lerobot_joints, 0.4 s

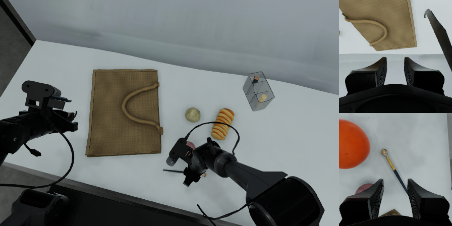R joints 40 109 -51 3 33 -28, 219 -79 77, 0 7 -100, -94 34 3, 40. L joints 0 50 -42 0 51 0, 227 302 312, 59 -1 -81, 0 100 -1, 27. Camera 25 -40 909, 42 10 -90, 23 -97 0
{"right_j1.pos": 39.6, "right_j2.pos": 108.6, "right_j3.pos": -50.7, "right_j4.pos": 2.7, "right_j5.pos": 32.8, "right_j6.pos": -27.7, "right_grip.pos": 40, "left_j1.pos": 0.0, "left_j2.pos": 49.9, "left_j3.pos": -41.8, "left_j4.pos": 0.1, "left_j5.pos": 50.8, "left_j6.pos": 0.1, "left_grip.pos": 27}

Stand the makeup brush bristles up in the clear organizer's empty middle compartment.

{"right_j1.pos": 37.0, "right_j2.pos": 106.4, "right_j3.pos": -48.8, "right_j4.pos": 4.1, "right_j5.pos": 32.0, "right_j6.pos": -51.6, "right_grip.pos": 34, "left_j1.pos": 0.0, "left_j2.pos": 49.9, "left_j3.pos": -41.8, "left_j4.pos": 0.1, "left_j5.pos": 50.8, "left_j6.pos": 0.1, "left_grip.pos": 28}
